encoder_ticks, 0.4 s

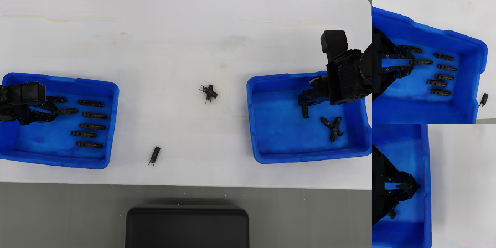R joints -84 -36 108 -48 -119 65 -16, 494 -339 17, -1 0 -100, 5 -100 0, 14. L joints -62 65 -85 -74 15 6 -59, 448 396 20, 3 -27 -96, -99 -10 0, 14. Camera 300 8 851, 14 0 -99, 2 -100 0
1096,1640,3279,1507,690,2782,1870,14,1340,2789,1084,1202,2217,2119,1372,14

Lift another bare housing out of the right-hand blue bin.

1096,1640,3279,1507,690,2782,1869,0,1305,2776,1054,1093,2133,2293,1365,12
